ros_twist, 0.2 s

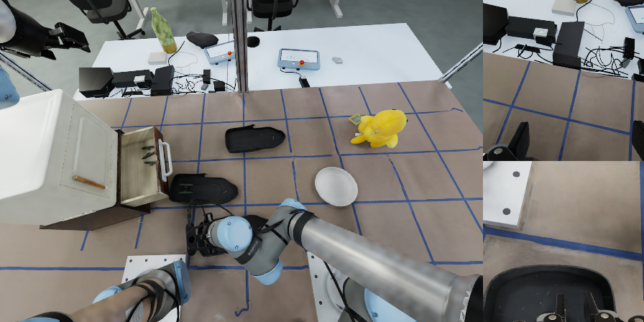R 199 153 92, 3 45 -89, 98 16 12, 19. L 645 439 527, 66 16 -74, 23 -97 0, 88. Camera 181 -22 798, 41 4 -91, -2 -100 -5

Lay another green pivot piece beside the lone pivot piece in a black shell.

right_twist: {linear: {x: 0.163, y: 0.126, z: 0.200}, angular: {x: 0.00, y: 0.00, z: 0.00}}
right_gripper: {position: 0.019}
left_twist: {linear: {x: 0.000, y: 0.000, z: 0.000}, angular: {x: 0.00, y: 0.00, z: 0.00}}
left_gripper: {position: 0.088}
